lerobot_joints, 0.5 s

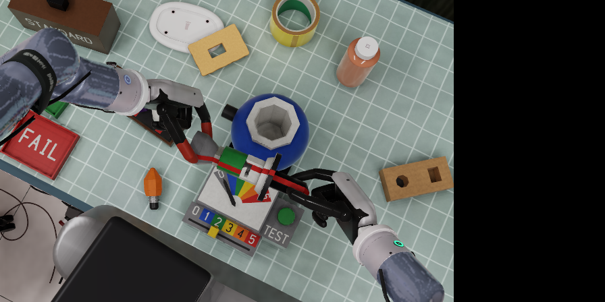R joints 44 -51 50 -101 119 27 -97, 392 -60 296, -4 100 0, 69 3 -72, 25, tips -12 74 144, -28 113 143, -27 76 81, -46 83 80, -63 89 75. L joints -118 -51 48 -91 129 39 -159, 379 89 294, -34 -88 -33, 71 -1 -71, 45, tips 14 61 145, 28 122 143, 26 80 79, 43 81 74, 61 89 69. Camera 230 -36 1109, 19 10 -98, 47 -88 0
{"right_j1.pos": 44.3, "right_j2.pos": -50.6, "right_j3.pos": 50.1, "right_j4.pos": -100.9, "right_j5.pos": 118.8, "right_j6.pos": 27.3, "right_j7.pos": -97.2, "right_grip.pos": 25, "right_thumb_x.pos": -12.5, "right_thumb_y.pos": 73.7, "right_thumb_z.pos": 143.9, "right_index_x.pos": -28.2, "right_index_y.pos": 113.4, "right_index_z.pos": 142.9, "right_middle_x.pos": -27.3, "right_middle_y.pos": 76.4, "right_middle_z.pos": 81.3, "right_ring_x.pos": -45.9, "right_ring_y.pos": 82.6, "right_ring_z.pos": 79.6, "right_little_x.pos": -63.5, "right_little_y.pos": 88.9, "right_little_z.pos": 74.8, "left_j1.pos": -117.6, "left_j2.pos": -51.0, "left_j3.pos": 48.0, "left_j4.pos": -90.5, "left_j5.pos": 128.5, "left_j6.pos": 39.5, "left_j7.pos": -158.9, "left_grip.pos": 45, "left_thumb_x.pos": 13.5, "left_thumb_y.pos": 61.2, "left_thumb_z.pos": 144.7, "left_index_x.pos": 28.3, "left_index_y.pos": 122.3, "left_index_z.pos": 142.7, "left_middle_x.pos": 25.9, "left_middle_y.pos": 79.6, "left_middle_z.pos": 79.0, "left_ring_x.pos": 43.2, "left_ring_y.pos": 81.5, "left_ring_z.pos": 74.2, "left_little_x.pos": 61.1, "left_little_y.pos": 89.0, "left_little_z.pos": 69.1}

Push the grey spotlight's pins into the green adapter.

{"right_j1.pos": 44.3, "right_j2.pos": -50.6, "right_j3.pos": 50.2, "right_j4.pos": -100.9, "right_j5.pos": 118.8, "right_j6.pos": 27.4, "right_j7.pos": -97.2, "right_grip.pos": 0, "right_thumb_x.pos": -12.5, "right_thumb_y.pos": 73.2, "right_thumb_z.pos": 144.1, "right_index_x.pos": -28.1, "right_index_y.pos": 113.0, "right_index_z.pos": 142.7, "right_middle_x.pos": -27.3, "right_middle_y.pos": 76.4, "right_middle_z.pos": 81.3, "right_ring_x.pos": -45.9, "right_ring_y.pos": 82.6, "right_ring_z.pos": 79.6, "right_little_x.pos": -63.5, "right_little_y.pos": 88.9, "right_little_z.pos": 74.8, "left_j1.pos": -117.8, "left_j2.pos": -51.2, "left_j3.pos": 48.0, "left_j4.pos": -90.6, "left_j5.pos": 128.3, "left_j6.pos": 39.3, "left_j7.pos": -159.0, "left_grip.pos": 68, "left_thumb_x.pos": 13.8, "left_thumb_y.pos": 52.0, "left_thumb_z.pos": 146.2, "left_index_x.pos": 28.0, "left_index_y.pos": 129.8, "left_index_z.pos": 144.1, "left_middle_x.pos": 25.9, "left_middle_y.pos": 79.6, "left_middle_z.pos": 79.0, "left_ring_x.pos": 43.2, "left_ring_y.pos": 81.5, "left_ring_z.pos": 74.2, "left_little_x.pos": 61.1, "left_little_y.pos": 89.0, "left_little_z.pos": 69.1}
